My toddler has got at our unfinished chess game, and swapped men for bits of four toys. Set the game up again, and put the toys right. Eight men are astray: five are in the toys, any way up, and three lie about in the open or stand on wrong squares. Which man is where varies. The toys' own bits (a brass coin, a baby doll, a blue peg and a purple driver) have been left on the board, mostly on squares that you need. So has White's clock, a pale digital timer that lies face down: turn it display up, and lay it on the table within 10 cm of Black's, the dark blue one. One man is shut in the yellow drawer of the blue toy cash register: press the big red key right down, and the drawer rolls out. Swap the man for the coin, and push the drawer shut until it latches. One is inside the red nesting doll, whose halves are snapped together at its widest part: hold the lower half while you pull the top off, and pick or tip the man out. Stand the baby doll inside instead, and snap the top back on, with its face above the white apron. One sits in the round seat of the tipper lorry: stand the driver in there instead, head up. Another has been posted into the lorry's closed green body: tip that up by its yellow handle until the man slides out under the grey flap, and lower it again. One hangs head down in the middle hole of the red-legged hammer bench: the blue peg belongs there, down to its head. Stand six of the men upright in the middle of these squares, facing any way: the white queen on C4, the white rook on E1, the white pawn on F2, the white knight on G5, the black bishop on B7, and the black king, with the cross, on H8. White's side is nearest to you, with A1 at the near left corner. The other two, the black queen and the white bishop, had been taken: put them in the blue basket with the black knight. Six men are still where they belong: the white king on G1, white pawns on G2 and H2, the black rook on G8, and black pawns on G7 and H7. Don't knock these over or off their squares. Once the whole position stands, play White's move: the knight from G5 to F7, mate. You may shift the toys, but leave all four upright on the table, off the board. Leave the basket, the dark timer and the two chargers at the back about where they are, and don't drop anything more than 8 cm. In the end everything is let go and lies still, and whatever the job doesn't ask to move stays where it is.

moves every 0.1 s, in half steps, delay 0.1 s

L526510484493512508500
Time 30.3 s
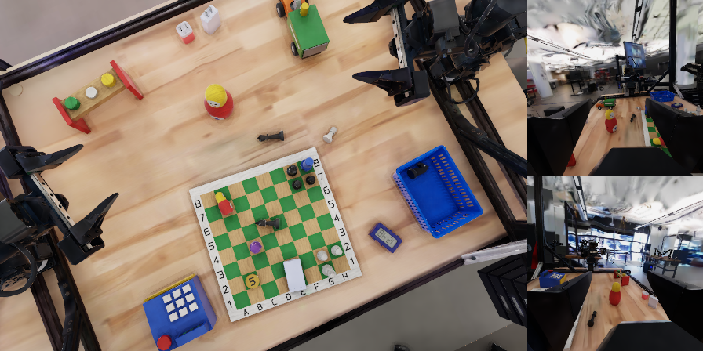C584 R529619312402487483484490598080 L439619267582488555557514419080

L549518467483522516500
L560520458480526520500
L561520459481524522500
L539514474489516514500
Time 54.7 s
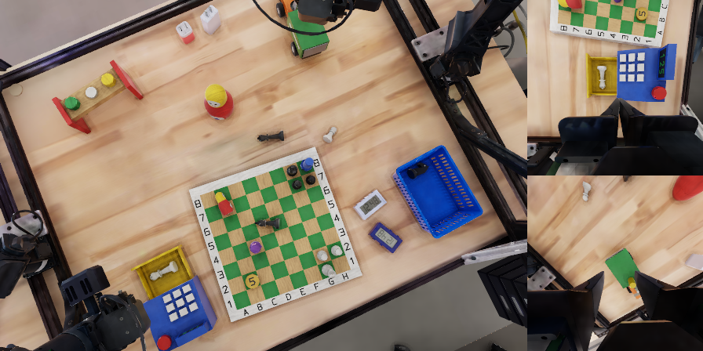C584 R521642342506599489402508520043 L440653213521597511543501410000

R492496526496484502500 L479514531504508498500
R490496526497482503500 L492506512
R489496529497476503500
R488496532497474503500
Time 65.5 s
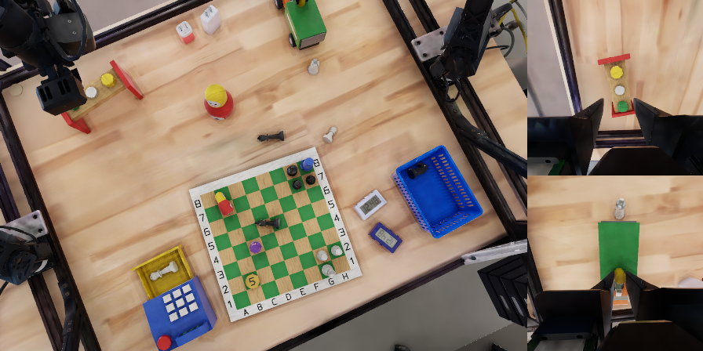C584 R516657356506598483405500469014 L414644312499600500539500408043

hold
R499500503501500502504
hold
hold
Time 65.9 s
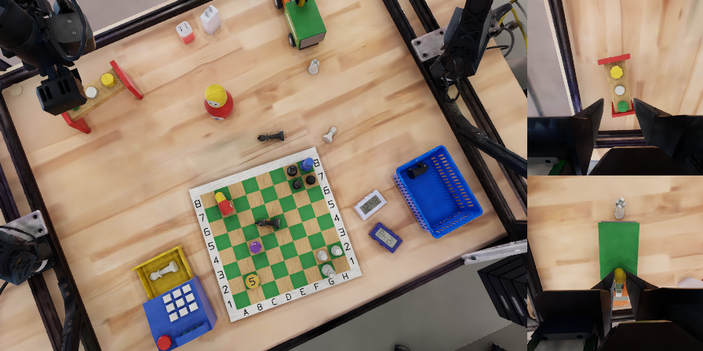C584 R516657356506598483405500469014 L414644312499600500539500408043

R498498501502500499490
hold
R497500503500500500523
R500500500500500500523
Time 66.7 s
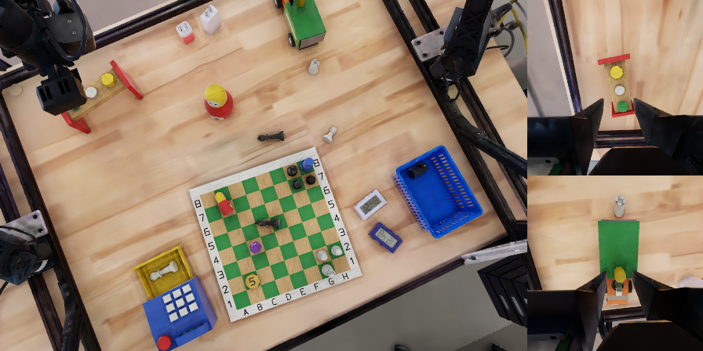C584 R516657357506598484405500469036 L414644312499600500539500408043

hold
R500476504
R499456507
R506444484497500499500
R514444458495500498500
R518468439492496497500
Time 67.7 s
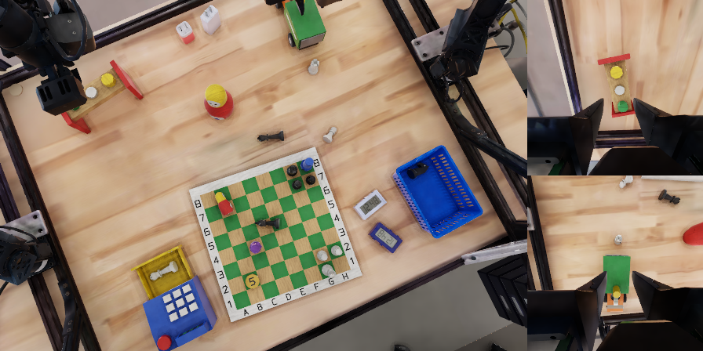C584 R520646343508597479406501466036 L414644312499600500539500408043

R510502474497496497500
R509502472497496499500
R507502477498496501500
R505502482
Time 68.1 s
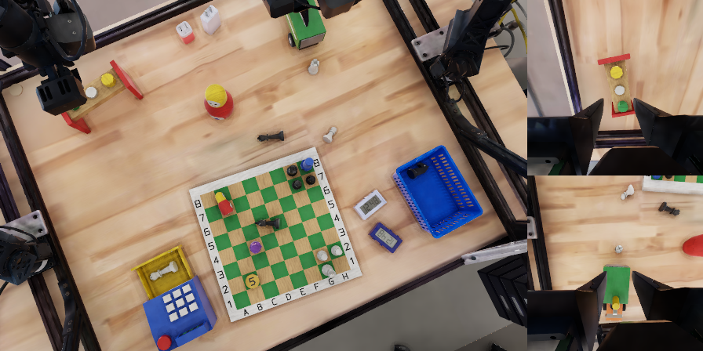C584 R522646338510597478407501463036 L414644312499600500539500408043

R504502485497498499500
R503500488
R504500489
R504500489
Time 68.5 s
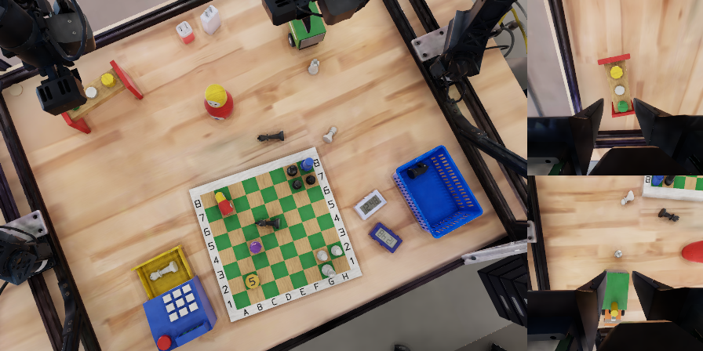C584 R522647336510597477407501462036 L414644312499600500539500408043

R502500490498498501500
R503500492
R502500495
hold
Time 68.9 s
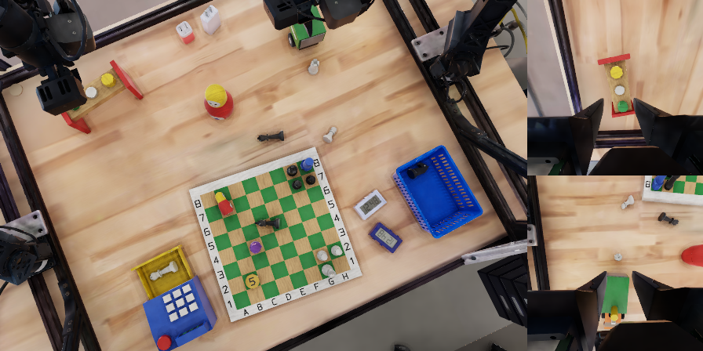C584 R523647334510597477407501462036 L414644312499600500539500408043

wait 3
L499524494
L496542491
L498548490
L499530494
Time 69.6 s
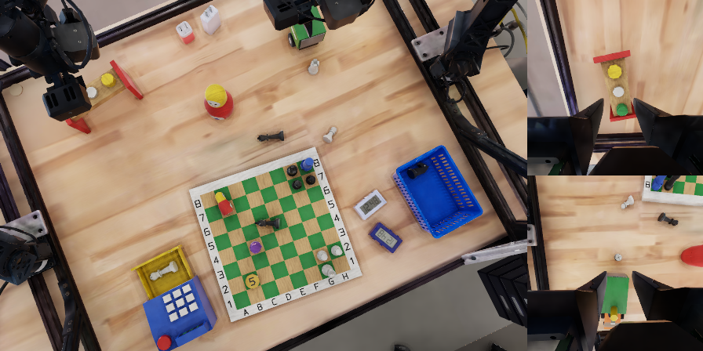C584 R523647334510597477408500462036 L413651310499600499539500408043

L498524496
L500522500
L501522502
L501518502
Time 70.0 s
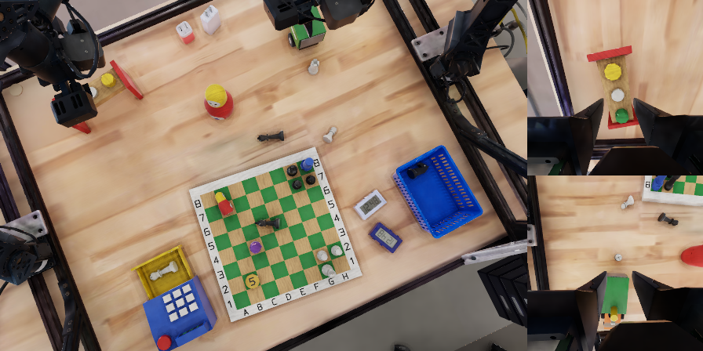C584 R523647334510597477408500462036 L413655310499600500539500408043

L500514500
L502510499
L500512500
L499512503
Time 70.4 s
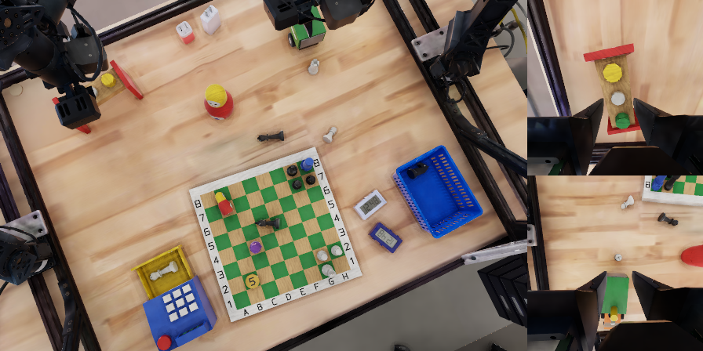C584 R523647334510597477408500462036 L413658310499600500539500408043

L501510502
L500508500
L500504500
hold
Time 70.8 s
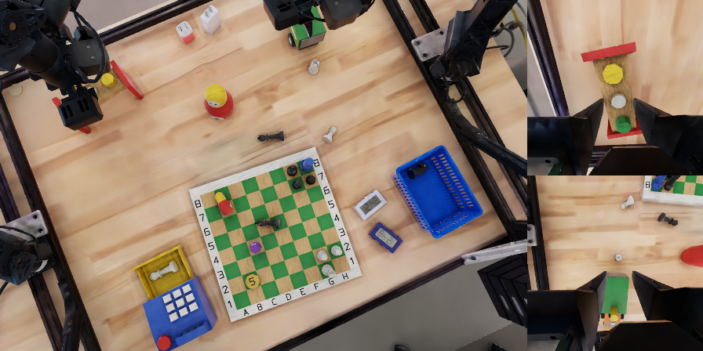C584 R523647334510597477408500462036 L413659310499600500539500408043

hold
hold
L500502500500502500466
L500500500500502500466
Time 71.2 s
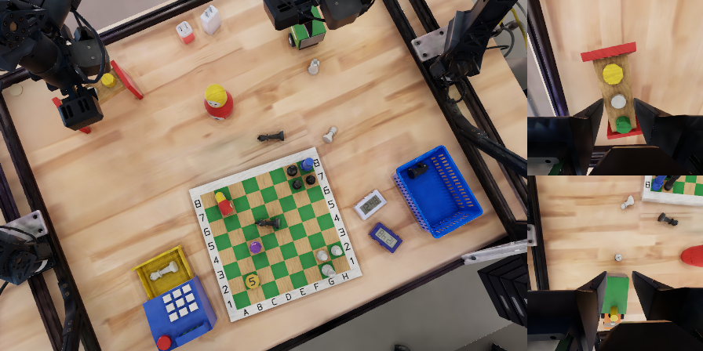C584 R523647334510597477408500462036 L413659310499600500539500408032

L500500500500500500478
L500500500500500500490
L500500500500500500490
L500500500500500500490
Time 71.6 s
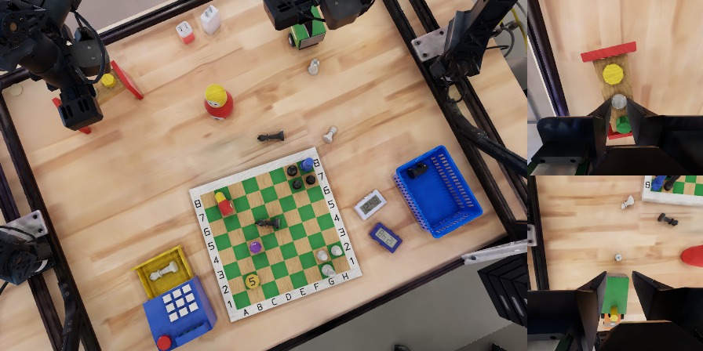C584 R523647334510597477408500462036 L413659310499600500539500408021

L500480500
L499462498
L499442498
L500432500
L500454500
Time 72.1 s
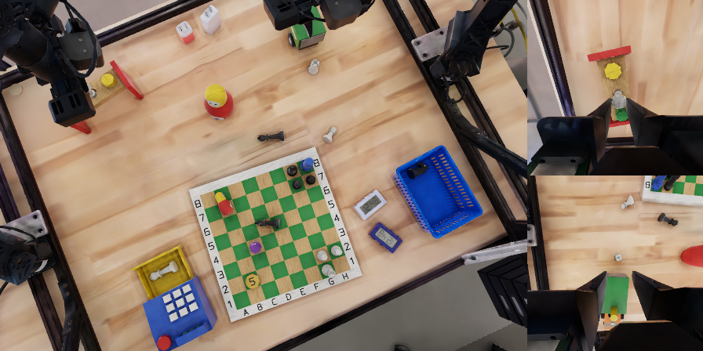C584 R523647334510597477408500462036 L413649310499600499539500408021

L502484499
hold
hold
R488492488504488509500 L506482499505494491490
R473486479509476520500 L514464498510488482490
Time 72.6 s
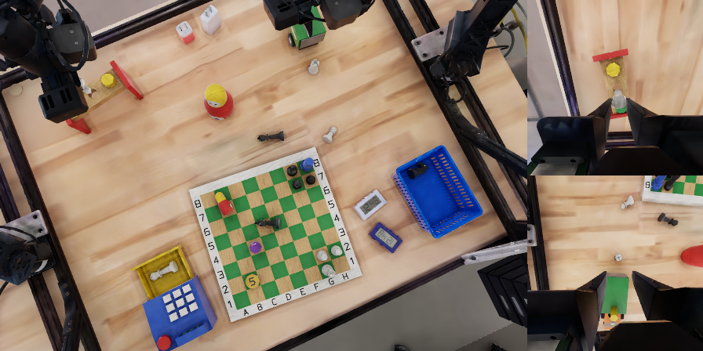C584 R523646334510597477408500460036 L413646310500600501539500408021

R465480472512470527500 L530464498514486472490
R465480472511472530500 L544470495516488467490
R467480471511474528500 L551480492517490464490
R467480471511474528500 L553482491516490462490
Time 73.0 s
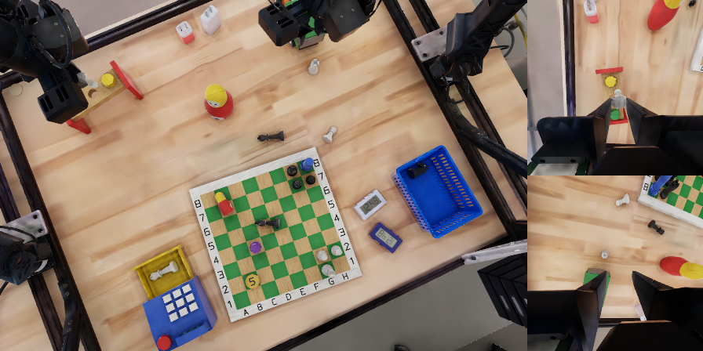C584 R516643328494599485420486442036 L421640309521597512548501413021

R467478471511474530500 L552486494514492463490
R469478470511474530500 L554488493511496462490
R469478470511476530500 L553488491511498462490
R466478469511476530500 L553488491511498462490
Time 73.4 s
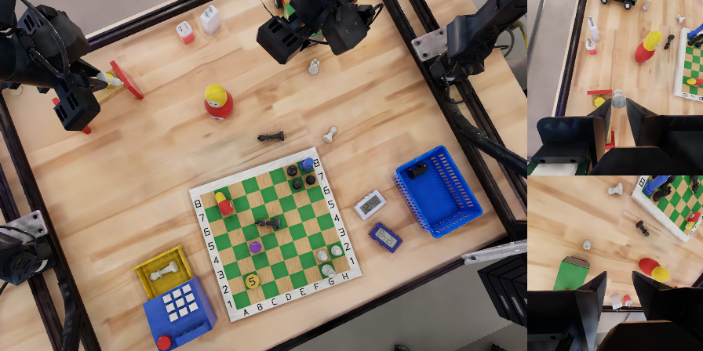C584 R509638322476596489436476427036 L431638308544587522552495415021

R466480469512476532500 L553490491510500460490
R464478470510478533500 L553488491509502461490
R467478471510480533500 L552490489507504462490
R467478471510480533500 L552490489507506462490
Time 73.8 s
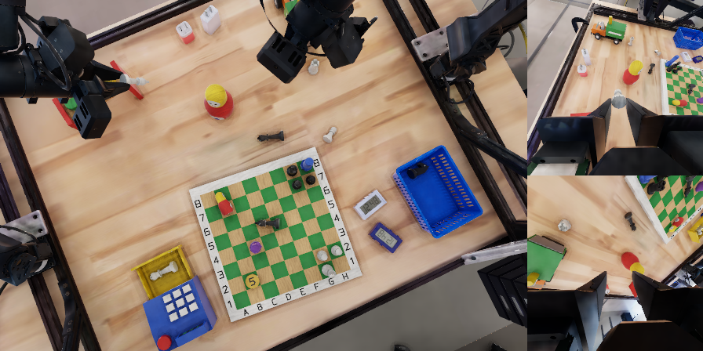C584 R502634316457590491454469417036 L442636306565571527550487414021

R467480471511482534500 L552490489507510462490
R466478469511482534500 L550488490507512462490
R467478471512484536500 L549488491505514463490
R465480472512484536500 L549492491503516463490
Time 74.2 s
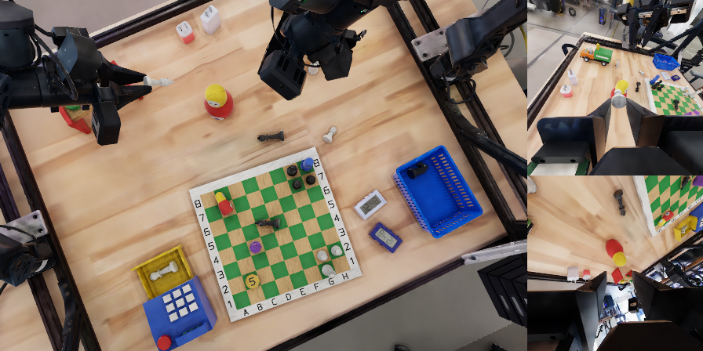C584 R495631310438578490473467409036 L452634305583550524539479410021

R466482474510486537500 L548492489504518465490
R467484475509488535500 L543492489505518467490
R480490485505494522500 L527492492504512479490
R482494490505496520500 L522496495502514484490
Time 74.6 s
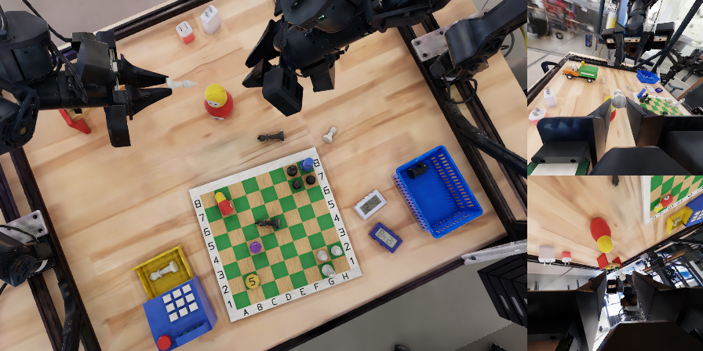C584 R489628305423562489489469406036 L460632303594530516524473407021

R482494490505496522500 L523494496503516483490
R482496489505496522500 L522496495502514484490
R485494491505496515500 L515496495501510488490
R487502495503498512500 L514498496502510490490
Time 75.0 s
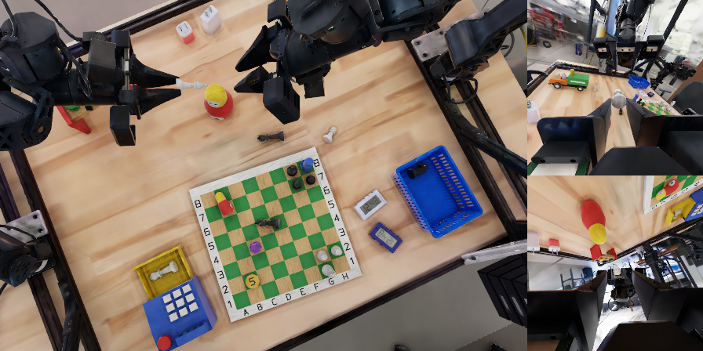C584 R486627303415552488496471405036 L464632302598521508513473405021

R490502498503500512500 L512496497502510490490
R490502498504500514500 L512494497504510489490
R490500498504500514500 L510496498502510490490
R490502498504500514500 L510498498503510492490
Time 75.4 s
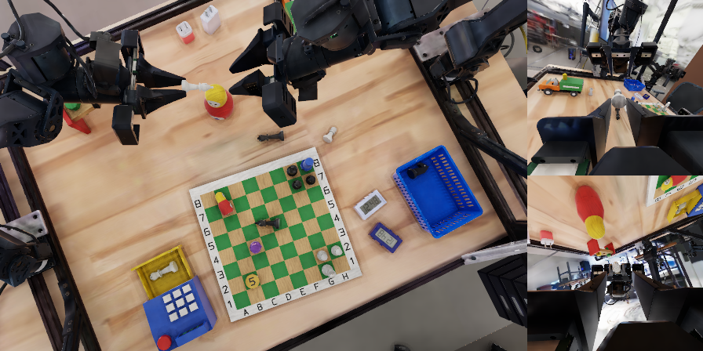C584 R484627303411545489498473404036 L466632302599514502505474404021

R492502497503500512500 L510496498503510492490
R495502498501500506500 L505496498502504495490
hold
hold
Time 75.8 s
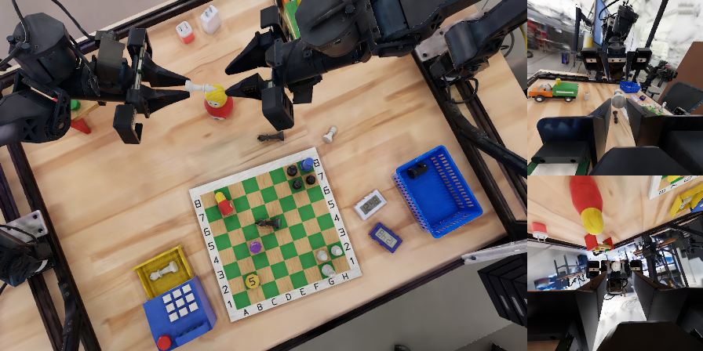C584 R482627302409540489500474403036 L468631301599510498501474403021

hold
hold
R482508499
R467514500
R462510499
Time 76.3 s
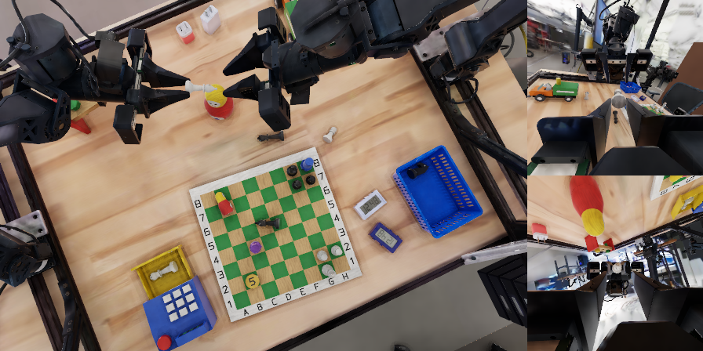C584 R479629302409541490499474403036 L468631301599510498501474403021

R473506499
R479506498
R481506497
R484504498
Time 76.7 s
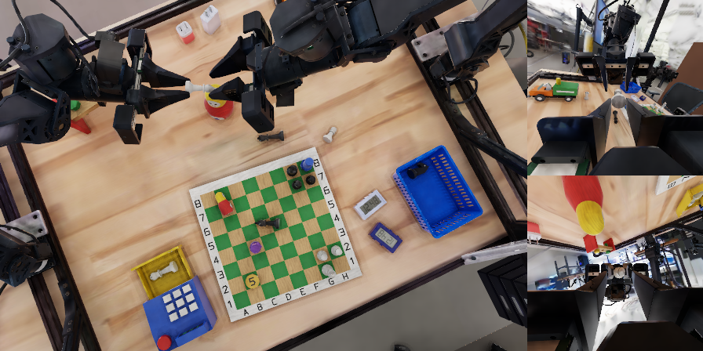C584 R475631302409541490499474404036 L468631301599510498501474403021

R487502499
R488502499
R488502499
R488502499
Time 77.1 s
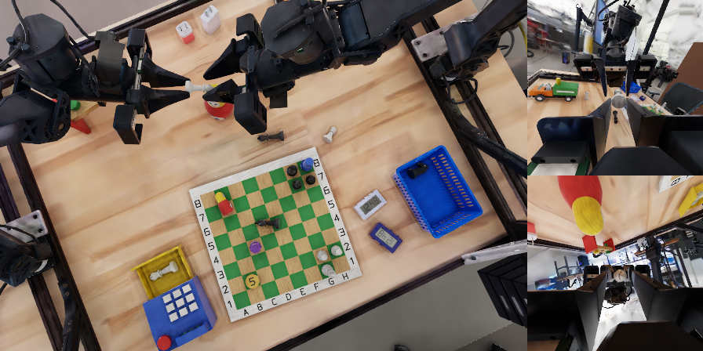C584 R472632302409541490499474404036 L468631301599510498501474403021

R490500498
R491500500
R496500500
hold
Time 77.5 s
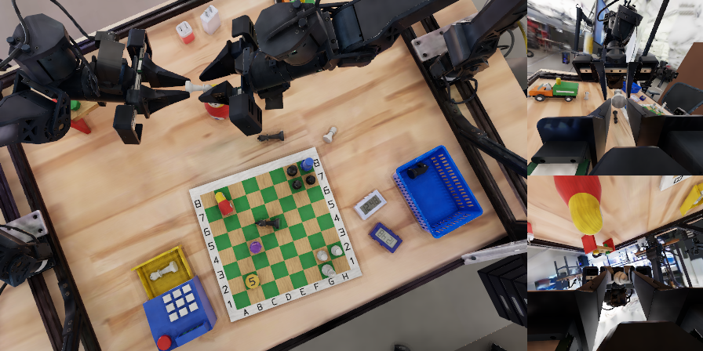C584 R471633302409541490499474404036 L468631301599510498501474403021

hold
hold
R499498498501498502469
R500498500501498502469
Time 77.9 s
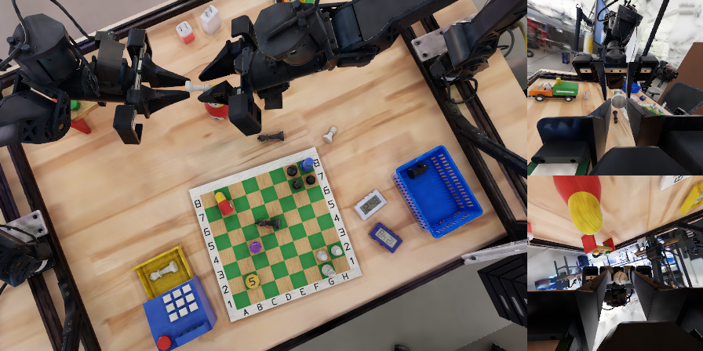C584 R471632302409540489500474403024 L468631301599510498501474403021

R500502500500500500481
R500500500500500500493
R500500500500500500493
R501502502502502499493
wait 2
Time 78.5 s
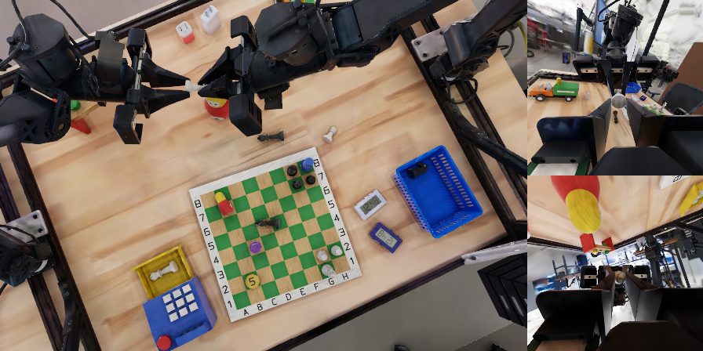C584 R471632301409540489501474403013 L468631301599510498501475403021

hold
hold
hold
L500500500500502500514
L500502500498500501514
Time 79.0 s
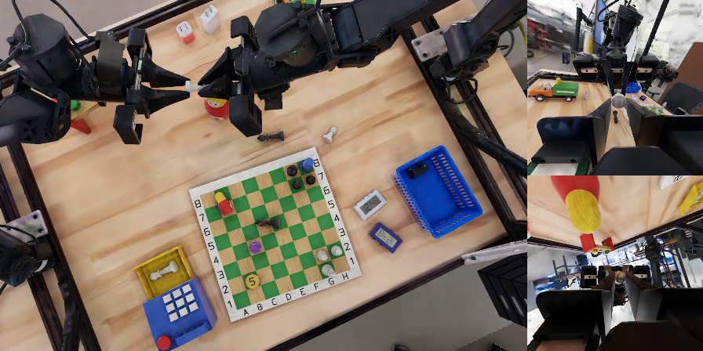C584 R471632301409540489500474403013 L468631301599510498501474403023

L501500502498500501511
hold
hold
hold
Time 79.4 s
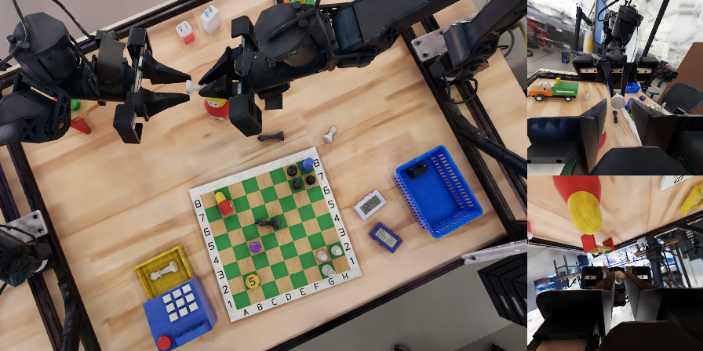C584 R471632302409540490500475403013 L468631301599511498501474403033

hold
R526494499498498495490 L472498502
R552488498497496488490 L444498501
R568494491496494482490 L435496501499498503500
R571504481495492478490 L439496501497496503500
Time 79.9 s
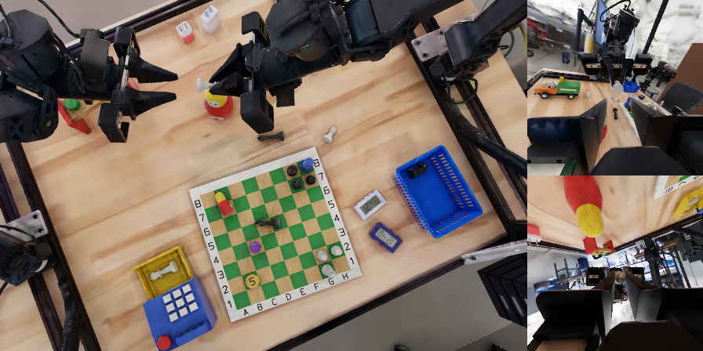C584 R479631301412546487500473404013 L459630302599511498501474404033

R569510478496492476490 L445498501497494503500
R569510478496492476490 L467498500493490508500
R571512477496492476490 L485500500488484512500
R568512476496492476490 L493502499486482513500
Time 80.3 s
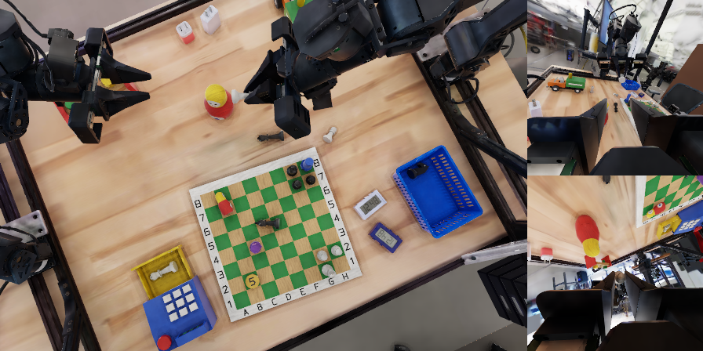C584 R493632297422559481500470405013 L452630302599516504509469405033

R569514473497490473490 L493500499487482515500
R569514473497490473490 L495502498486482517500
R567512474498492477490 L495502498486484517500
R567512474500492476490 L495500498487484519500
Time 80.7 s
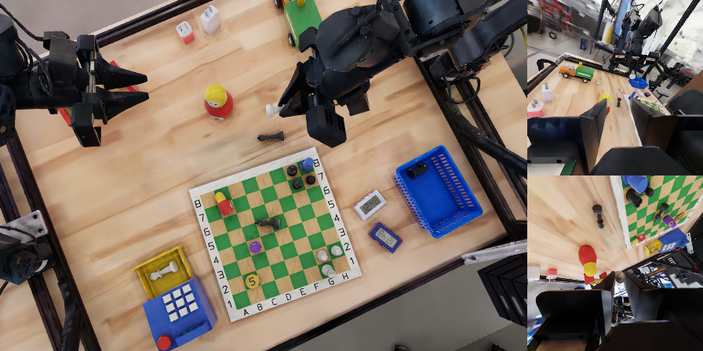C584 R507635291435572475501468405013 L451630301595528514524462411033

R569512473499490474490 L496500495487486519500
R564512476500490476490 L496502495489486518500
R565514475502490475490 L495502494489488520500
R567512474502488475490 L496502495488488523500
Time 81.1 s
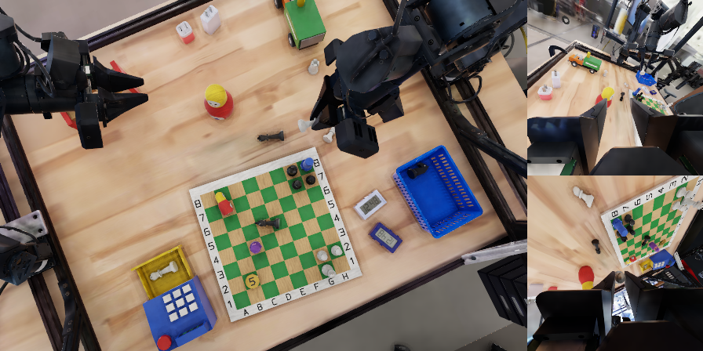C584 R520637286450582472502469405013 L450631301589542520538460417033

R562512476502490475490 L496500495490490522500
R564510476503490477490 L496500495490490522500
R567512474504488476490 L495502494489490525500
R560512477505488478490 L496502495491492524500
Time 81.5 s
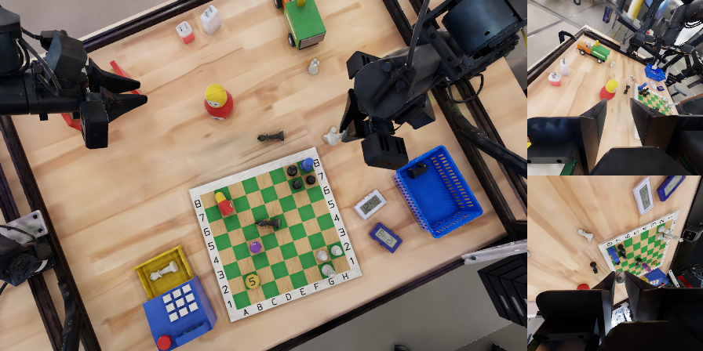C584 R534639281467590471504470405013 L449631300579558521550461422034

R560512477507488477490 L496500495492492526500
R565512475508488474490 L496502495493494527500
R558512478507490477490 L496504495494494525500
R557512481510488478490 L496504495494496525500
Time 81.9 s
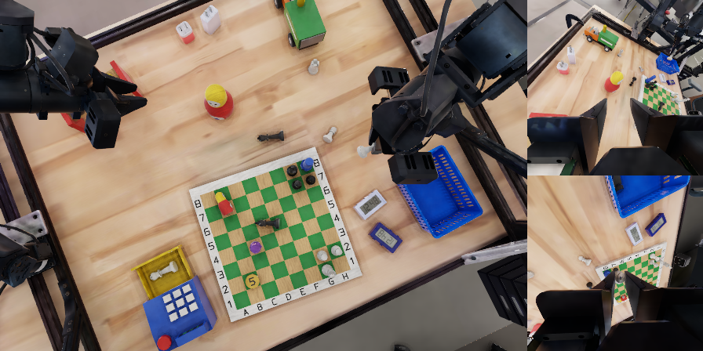C584 R546641276484595473507474404013 L448631299566572521559467426034

R564514477512486477490 L496502495494496529500
R556512479511488480490 L496502495496496526500
R554512480511488482490 L494504496496498526500
R563514478515486480490 L495504498496500530500
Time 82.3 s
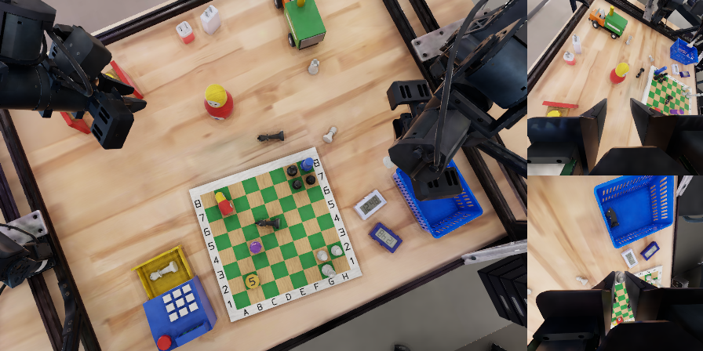C584 R557644272499598480512480403013 L447632298552583520565476428034

R553512482514488483490 L497502497496500526500
R547512483514490483490 L497502497500500524500
R547514483515490484490 L497500497500500524500
R547514483515490484490 L497500497500502524500
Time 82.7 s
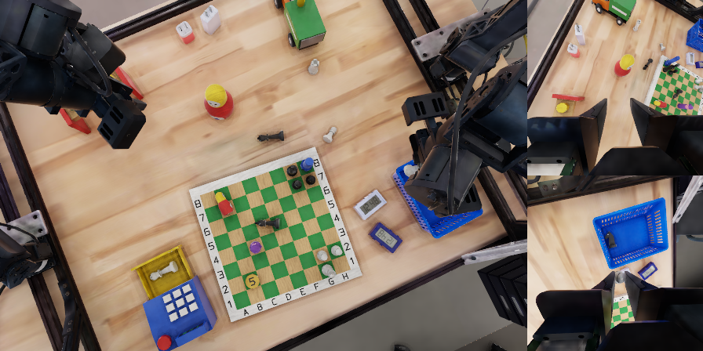C584 R568647268512599491519489403013 L446632297536591519568488428034

R531510490510494489490 L497502497498502516500
R521510493507498492490 L497502499499502513500
R519514494510498493490 L498500501501500513500
R517514494510498493490 L497502499501502513500
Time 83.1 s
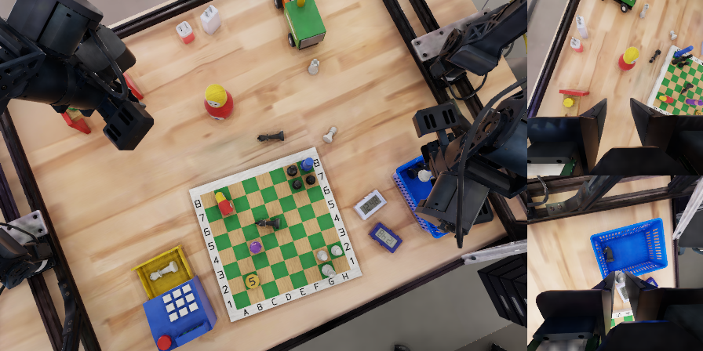C584 R573649267519598498521494402013 L446632297526595518568495427034

R514512496508500494490 L499502498500502511500
R512508497505500496490 L500500500501502508500
R509506496505500496490 L498500501501500508500
R507506497 L498500501501500506500
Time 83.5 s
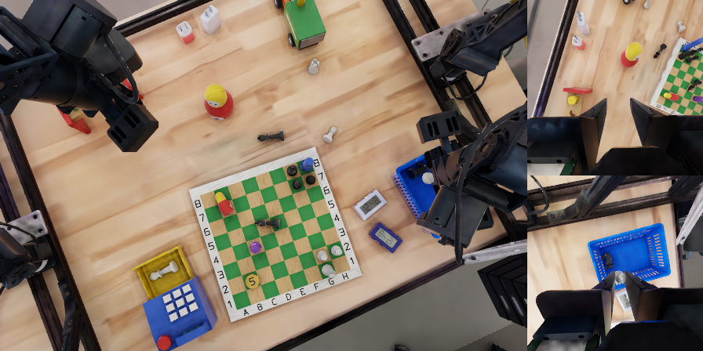C584 R576651266522597503522498402013 L446632297521596518568499426034

R507506497503500497490 L499500498501500506500
R507506497505500496490 L500500500501500506500
R508506499505500496490
R504502500
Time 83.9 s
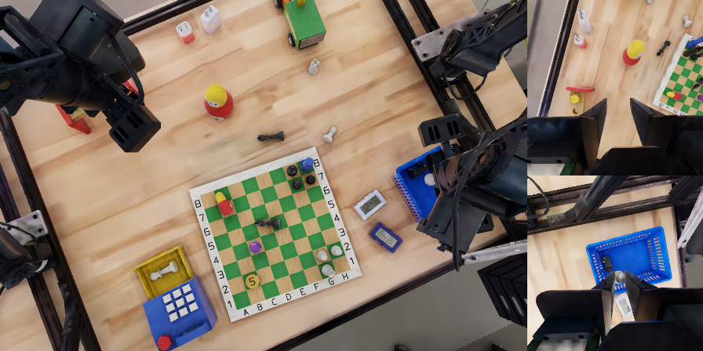C584 R577652265524597506522500402013 L445632297517597519567502426034

hold
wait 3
R501528497
R503548497
R501552497
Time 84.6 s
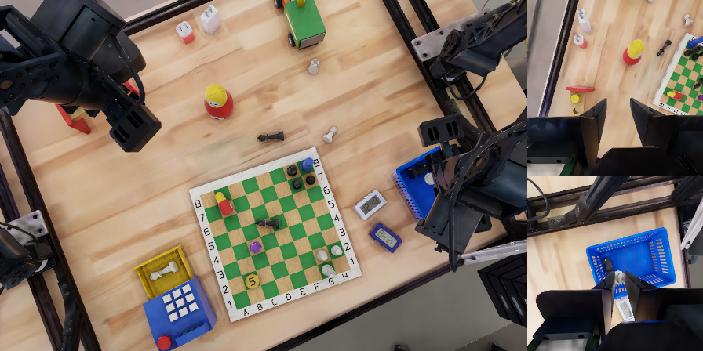C584 R577657265525597506522501402013 L445632297517597519567502426034

R501538497
R501530497
R499524498
R500522500
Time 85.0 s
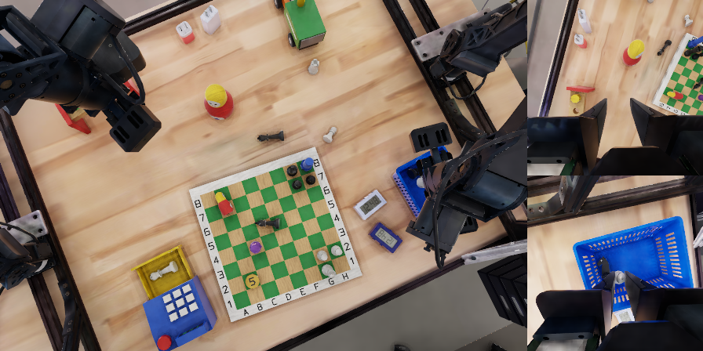C584 R577664265525597506522501402013 L445632297517597519567502426034

R500518500
R500514500
R500512500
R500510500
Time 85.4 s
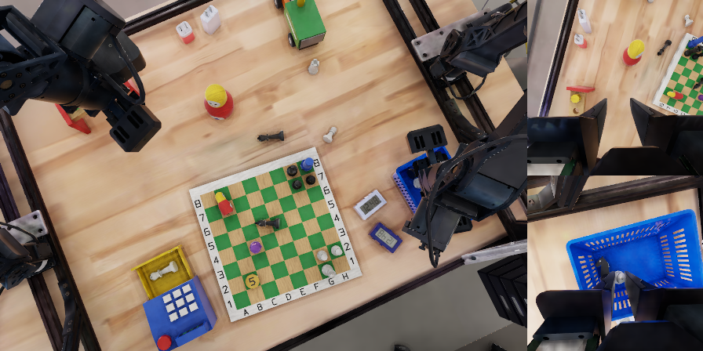C584 R578667265525597506522501402013 L445632297517597519567502426034

R499510498
R499510498
R500508500
hold
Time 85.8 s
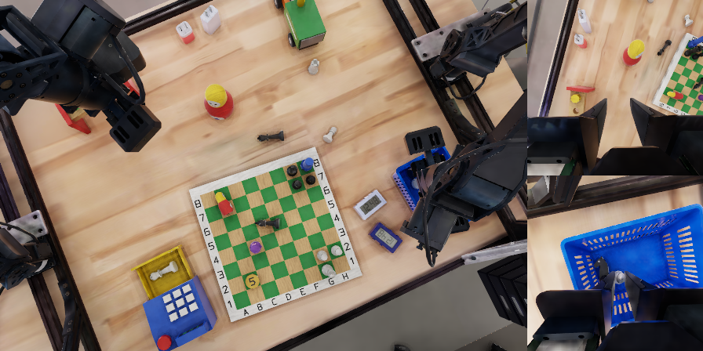C584 R578669265525597506522501402013 L445632297517597519567502426034

hold
hold
hold
R500500500500498500526
R500500500500498500526
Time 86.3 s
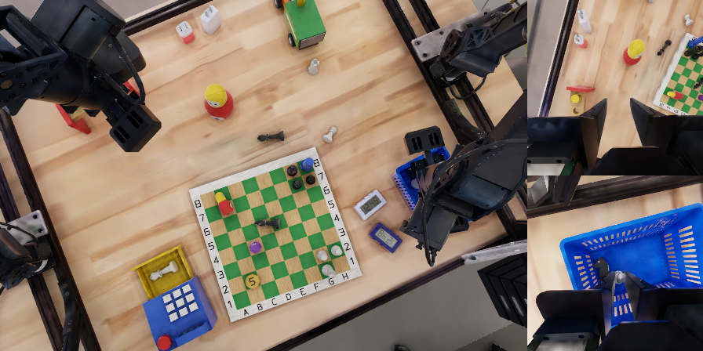C584 R578669265525597506522501402017 L445632297517597519567502426034

R499500498500500500521
hold
hold
hold
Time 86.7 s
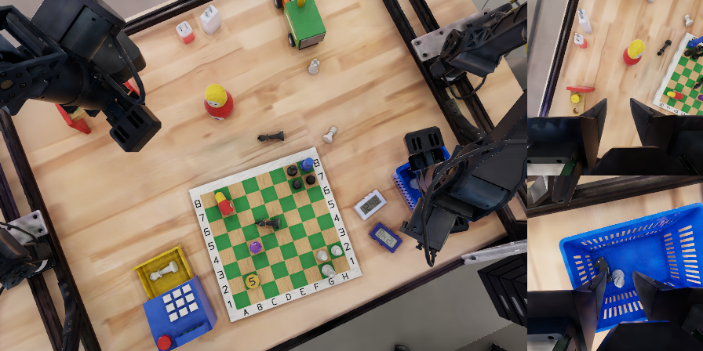C584 R577669265525597506522501402038 L445632297517597519567502426034

hold
R500474500
R501448502
R474432505498506505500
R448428511495510509500
R431446512496514511500
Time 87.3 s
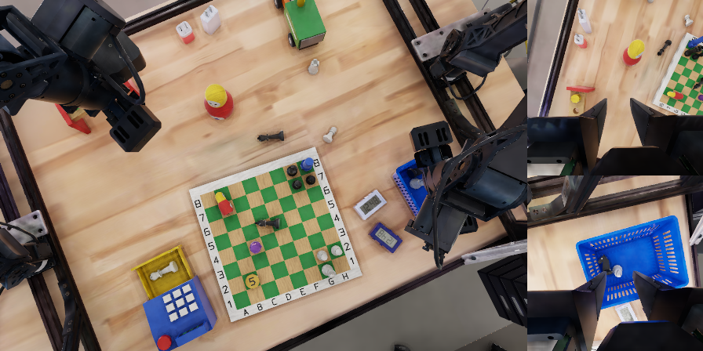C584 R573657266523597504518500402038 L445632297517597519567502426034

R429466512498516510500
R430478514500518509500
R458486508498510505500
R458488508498508505500
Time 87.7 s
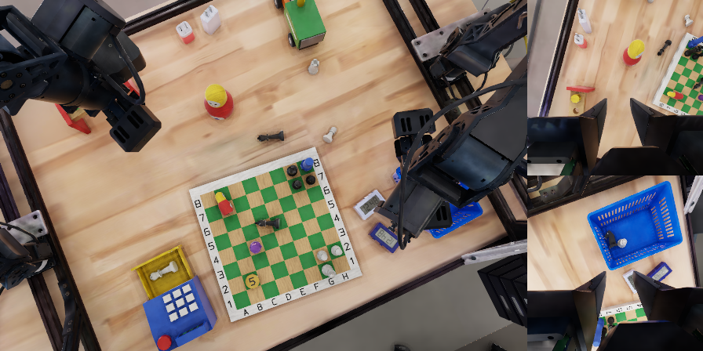C584 R560651268517599501508499400038 L445632297517597519567502426034

R443486510499512507500
R429482512500516509500
R458488508501510506500
R458490508501508506500
